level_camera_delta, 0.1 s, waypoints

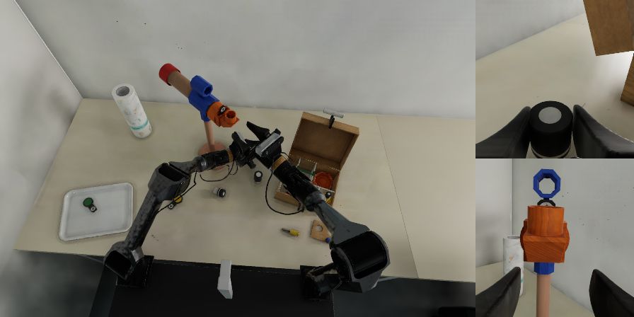R 21 681 466, -68 -9 73, 73 -1 68, 55. L 95 974 594, 88 21 42, 43 0 -90, 33. Camera 1021, 1 88 48, 100 -1 0

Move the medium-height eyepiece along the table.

R494489497503496502501 L501499499500499501467
